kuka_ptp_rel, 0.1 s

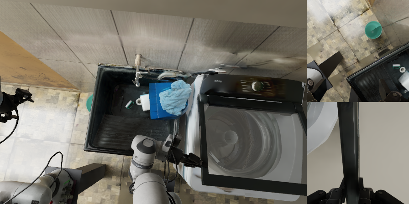R joints 25 -16 -9 -169 -68 72 44, 210 -509 811, -21 -98 8, 36 0 93, 22. L joints -2 -33 2 -126 1 93 -58, 370 303 946, 0 -1 -100, 85 -53 1, 88. Camera 282 -260 1749, 22 2 -98, 11 -99 0

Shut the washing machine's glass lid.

R: PTP_REL {A1 -0.06, A2 1.38, A3 -0.14, A4 -0.28, A5 0.52, A6 1.41, A7 3.31}
R: GRIP(0.0)
L: GRIP(88.0)
